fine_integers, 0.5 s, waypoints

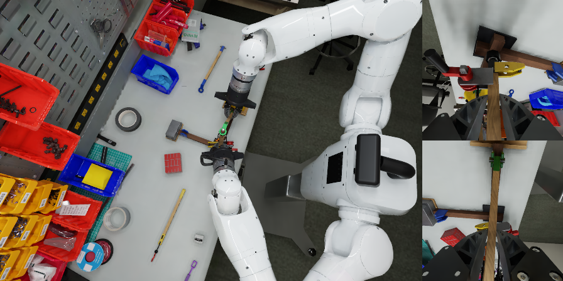R 405 -149 157, 7 42 -91, -100 9 -3, 11. L 418 -52 113, 16 -70 -70, 98 20 2, 16. Camera 406 179 966, 6 -26 -96, -98 -22 0
40517,-14903,15675,-18738,20421,3829,1081,41777,-5226,11287,15470,18804,-6373,1608

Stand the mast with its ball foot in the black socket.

40708,-14891,15667,-18787,20531,3603,0,41783,-5177,11281,15404,18760,-6513,0
